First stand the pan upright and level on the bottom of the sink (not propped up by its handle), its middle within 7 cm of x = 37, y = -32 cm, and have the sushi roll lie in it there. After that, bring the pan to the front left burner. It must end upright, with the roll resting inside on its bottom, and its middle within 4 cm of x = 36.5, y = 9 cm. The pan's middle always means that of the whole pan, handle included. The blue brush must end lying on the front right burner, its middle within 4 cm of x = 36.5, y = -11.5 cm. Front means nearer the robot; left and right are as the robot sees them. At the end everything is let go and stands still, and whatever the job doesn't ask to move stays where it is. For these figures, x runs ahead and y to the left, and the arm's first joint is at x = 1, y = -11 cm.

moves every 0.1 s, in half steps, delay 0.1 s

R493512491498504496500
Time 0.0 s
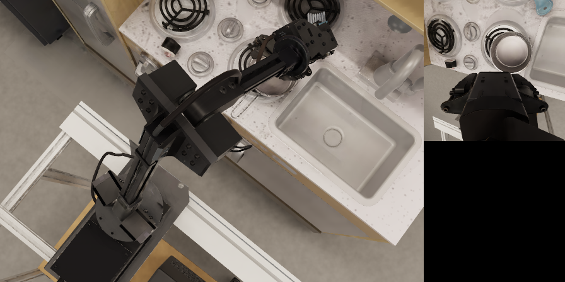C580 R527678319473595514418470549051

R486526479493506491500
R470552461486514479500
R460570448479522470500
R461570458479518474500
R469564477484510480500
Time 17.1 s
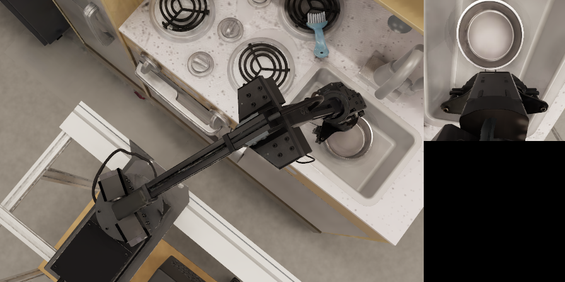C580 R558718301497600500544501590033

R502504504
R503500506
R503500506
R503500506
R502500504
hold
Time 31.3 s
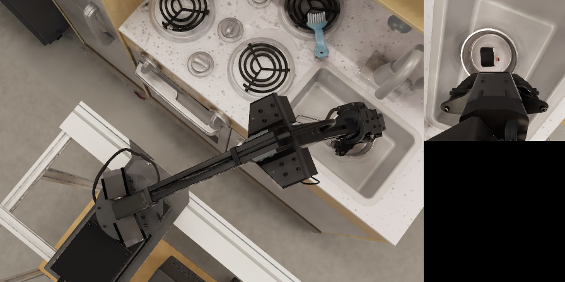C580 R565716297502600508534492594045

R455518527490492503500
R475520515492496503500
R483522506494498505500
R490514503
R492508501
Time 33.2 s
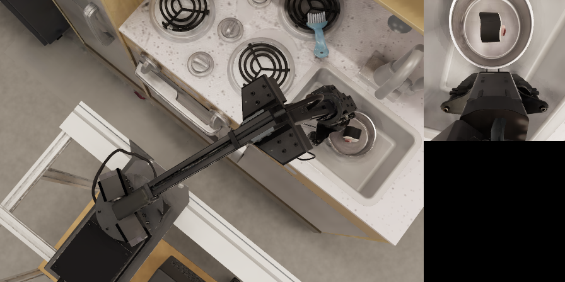C580 R557726301498600500531501595045

R502508504
R504502504
R504500502
R504500504
R506500501
R502498502
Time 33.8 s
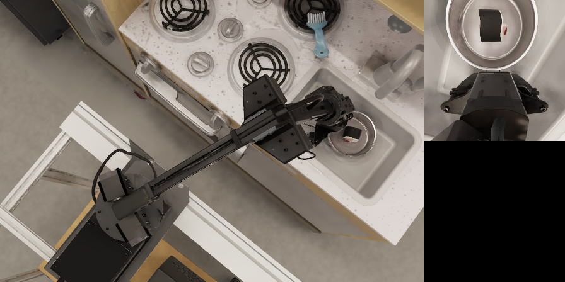C580 R557726302499600500531500595045

hold
hold
hold
R500500500500498500460
R500500500500498500460
R500500500500500500470
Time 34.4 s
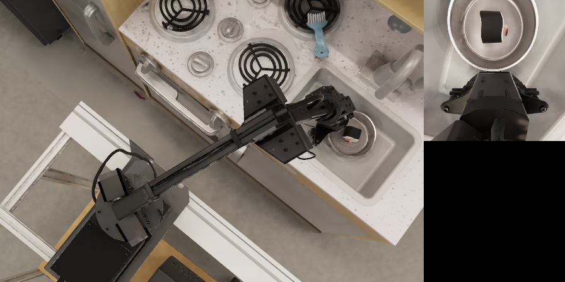C580 R557726302499600500531500595019

R500500500500500500482
R500500500500498500482
R500500500500498500482
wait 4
R500486500
R500470500
R496436498
R500398500
R500378504
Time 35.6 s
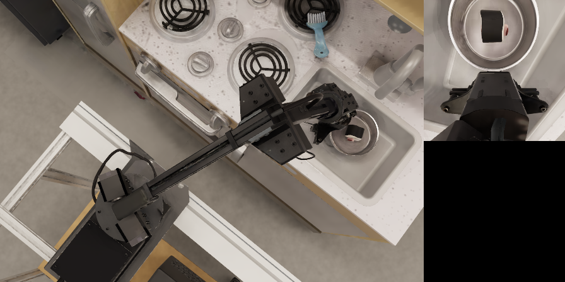C580 R557720302499600500531500595019

R500374504
R479402514500488498490
R460430524500480498490
R426462542500470500490
R404482559500460500490
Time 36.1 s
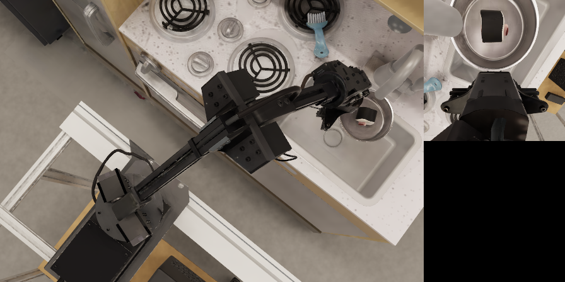C580 R552697305500600501524499597019

R389494568500450500490
R381496577500442500490
R378496577498438500490
R377496575500436500490
R375498576500436500490
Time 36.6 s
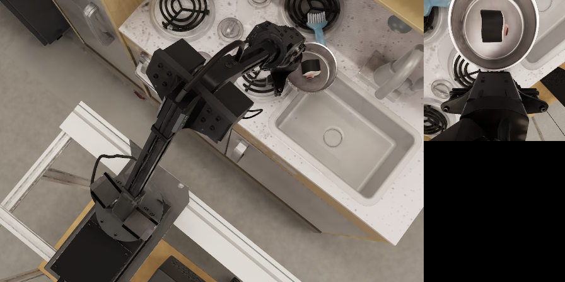C580 R527697321499600500483500598019

R375498574500438500490
R376500567500440500490
R378500565500444500490
R390502560498452500490
R400500559500458500490
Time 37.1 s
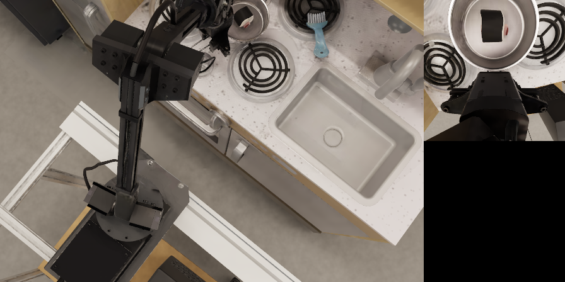C580 R500696338499600500441499581019

R411504548498466500490
R420508541498472500490
R437520531498482498490
R450530523498492498490
R471536511
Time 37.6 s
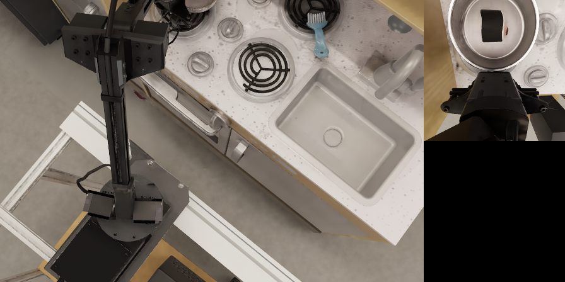C580 R481700349499600500424500565019

R488536503
R496524502
R500514502
R500506502
hold
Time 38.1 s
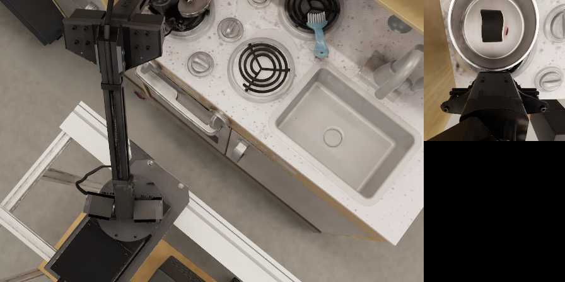C580 R480705349499600498423501564019

hold
hold
R500500502502500500524
R500500502502500500524
R500500500500500500518
hold
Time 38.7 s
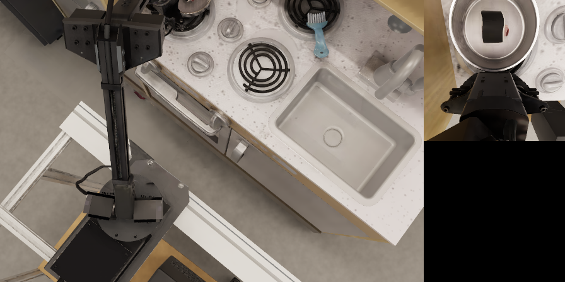C580 R480705350499600499423500564040

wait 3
R500484500
R500468500
R508450497500498500500
R516432498502494500500
R546448495504488498500
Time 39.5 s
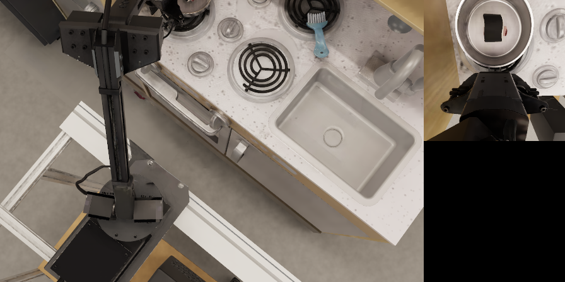C580 R480697350499600500423500563041

R575472490504484498500
R609490482504478496500
R638498477506474495500
R648502474508474495500
R650502474510474495500
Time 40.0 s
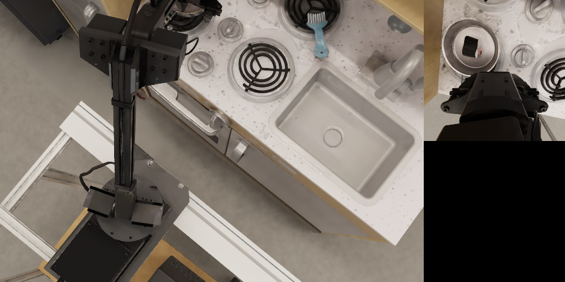C580 R499693349502600505408500539041

R650506470508472495500
R652506474510470495500
R650512472510472495500
R647516468508476495500
R633516468506480497500
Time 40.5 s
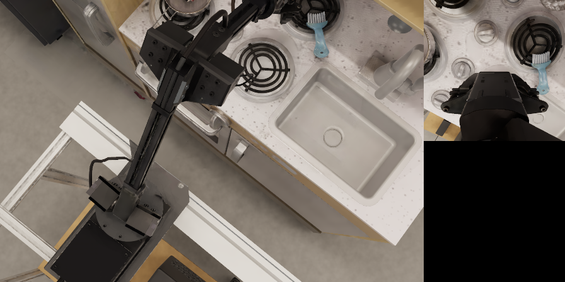C580 R533693346506598517400505504041

R621516467504484500500
R594524472502490500500
R572530476502494500500
R536532482500494502500
R513530489
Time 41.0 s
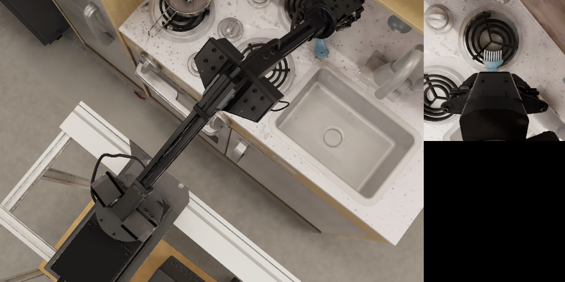C580 R556696343507597521401509489041

R503518492
R502506496
R504500496
hold
R502500496
R502500498
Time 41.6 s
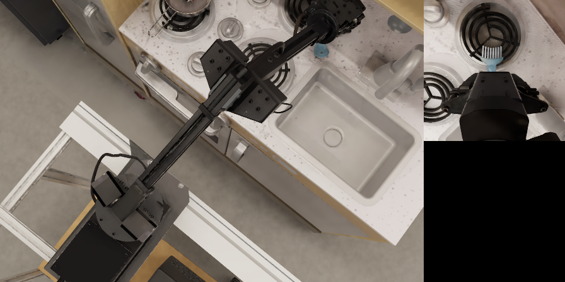C580 R557699342505598520401508488041

R504502496
hold
hold
hold
hold
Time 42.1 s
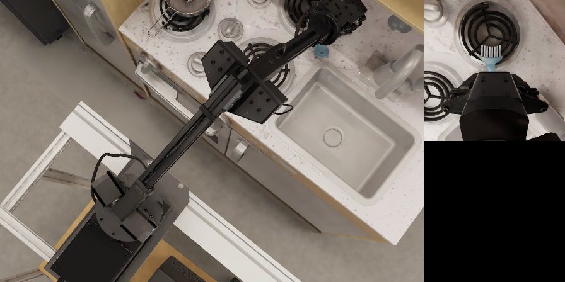C580 R557699341505598521401508488041

hold
R496514502
R495528507
R493534507
R491536507
R493526507
R495516507
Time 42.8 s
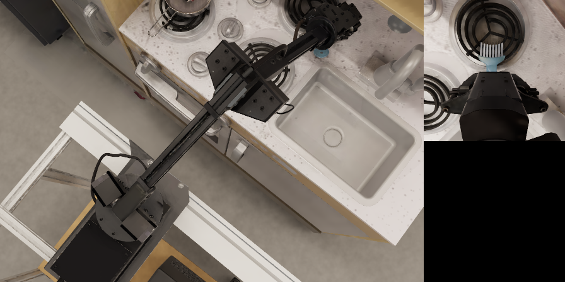C580 R557706341505598520401507489041

R497506506
R498502504
R500498504
R500498504
R500498504
R500498504
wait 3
R500500500502500500460
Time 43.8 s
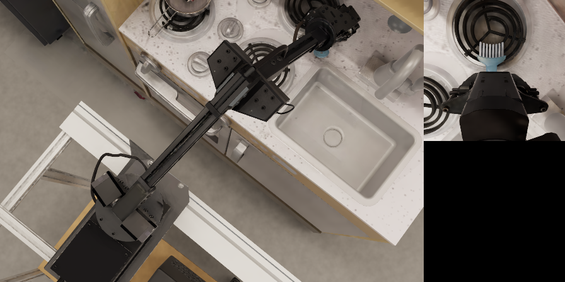C580 R557707341505598520401507489041

R500500500500500500460
R498500500500500500474
R500500498500500500480
R500502498498500500480
R498500500500498500480
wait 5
R500488498
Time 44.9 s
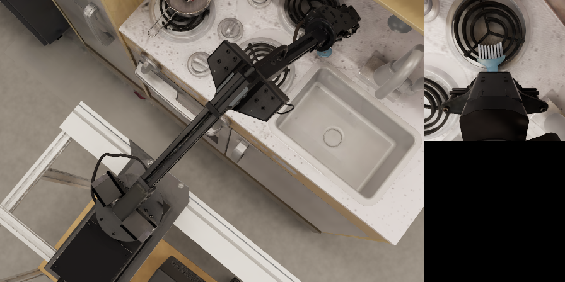C580 R557707342505598521401508490022

R497474494
R483462488
R470448481
R446460470
R429474461
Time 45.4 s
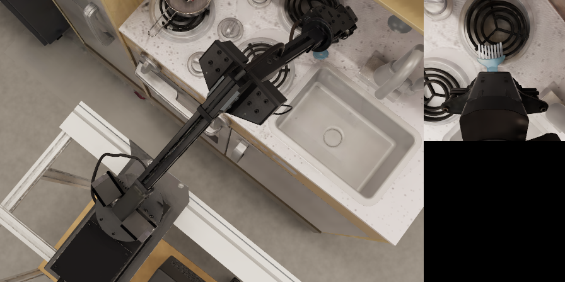C580 R553701338505598521401507490021

R419484458
R420488464
R430490469
R435496471
R449512477
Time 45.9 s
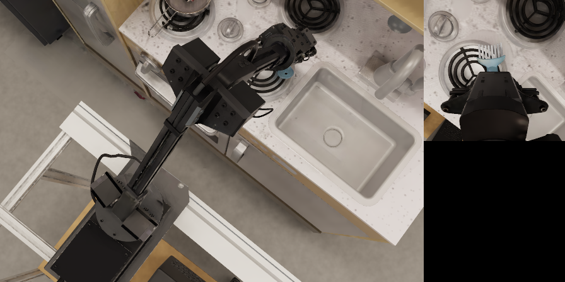C580 R535700328505598521401507490021

R462524486
R477528492
R487530495
R492524497
R492520497
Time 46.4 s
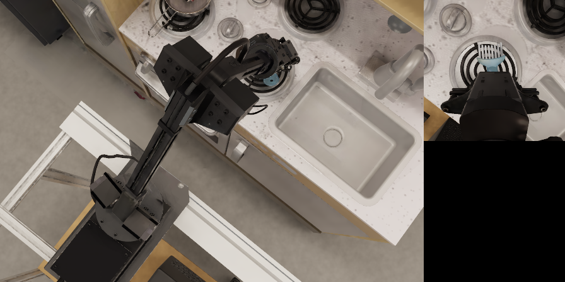C580 R530704326507597523401509490021

R494510499
R494506499
R494504499
R494504499
R494504499
R496504498
R496504498
R496504498
R496504498
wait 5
R500500500500502500530
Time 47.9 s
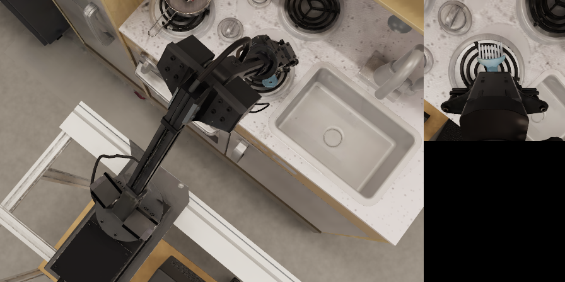C580 R530705326507597523401509490021

R498500500500500500530
R498502498498500502523
R498502498498500502506
hold
R498502498
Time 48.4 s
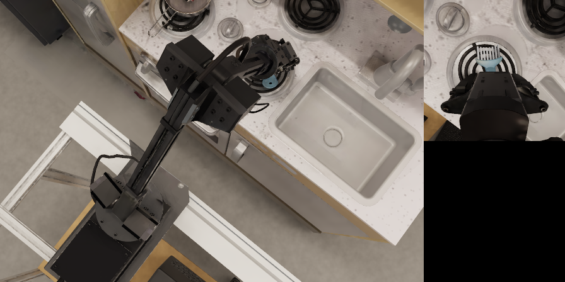C580 R531705326508597524401511490049

hold
R498490498
R498480498
R500450500
R504420502
R511410509506502495500
R515410510507502493500
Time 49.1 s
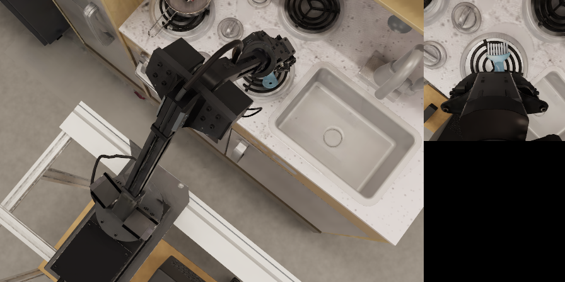C580 R527698324502598519401505488050

R513432509505502493500
R515450508505502493500
R513468509505502493500
R511478507505502493500
R513482507505502493500
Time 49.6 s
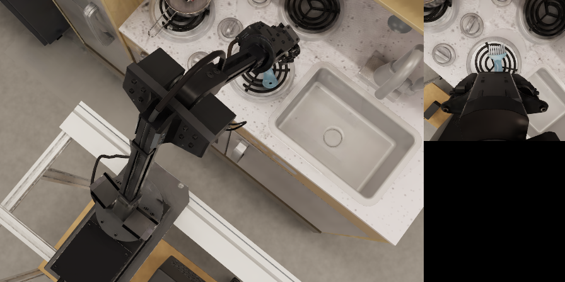C580 R527689324502598519401505489050

R513482507506502495500
R513484507506502495500
R513484507505500493500
R509488505
R506492501
